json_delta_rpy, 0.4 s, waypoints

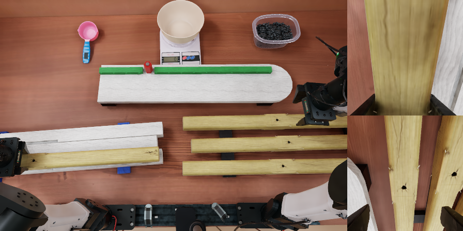R 285 -332 132, -2 18 -98, -100 0 2, 68. L 160 472 93, -1 -3 -100, 100 5 -1, 43. Camera 62 22 783, 32 1 -95, -1 -100 -2

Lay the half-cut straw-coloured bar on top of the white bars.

{"right": {"position": {"x": 0.2, "y": 1.3, "z": -35.3}, "rotation": {"roll": 0.0, "pitch": -0.3, "yaw": 0.4}}, "left": {"position": {"x": -0.2, "y": 0.1, "z": 0.4}, "rotation": {"roll": 0.8, "pitch": 0.3, "yaw": 0.0}, "grip": 0.67}}
